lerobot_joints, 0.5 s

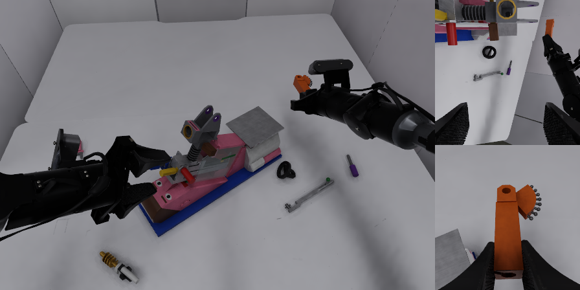R joints 6 107 -74 -31 4 33, 531 -222 209, 83 13 -54, 12 -99 -5, 20. L joints -16 63 -49 -55 42 -17, 276 113 302, 49 -70 -52, 27 -45 85, 61. Camera 7 37 688, 63 -5 -77, -8 -100 0
{"right_j1.pos": 6.2, "right_j2.pos": 106.5, "right_j3.pos": -73.6, "right_j4.pos": -30.6, "right_j5.pos": 4.0, "right_j6.pos": 33.3, "right_grip.pos": 20, "left_j1.pos": -15.9, "left_j2.pos": 62.6, "left_j3.pos": -49.4, "left_j4.pos": -54.8, "left_j5.pos": 41.5, "left_j6.pos": -17.5, "left_grip.pos": 60}

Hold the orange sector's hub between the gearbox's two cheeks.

{"right_j1.pos": 12.5, "right_j2.pos": 96.1, "right_j3.pos": -69.5, "right_j4.pos": -0.7, "right_j5.pos": 19.2, "right_j6.pos": 16.1, "right_grip.pos": 0, "left_j1.pos": -17.6, "left_j2.pos": 72.5, "left_j3.pos": -57.1, "left_j4.pos": -60.1, "left_j5.pos": 50.0, "left_j6.pos": -22.0, "left_grip.pos": 61}
